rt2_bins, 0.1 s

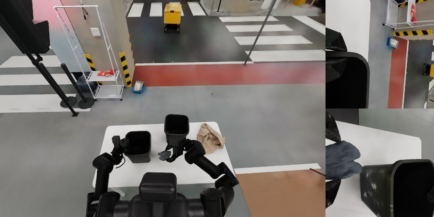R 381 -38 213, 0 63 -78, 100 0 0, 70. L 526 292 218, 84 -2 -55, 3 -100 8, 10. Camera -51 -27 1299, 64 0 -77, -1 -100 -2

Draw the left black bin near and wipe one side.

0 129 133 130 128 127 128 177 115 130 128 128 128 128 255
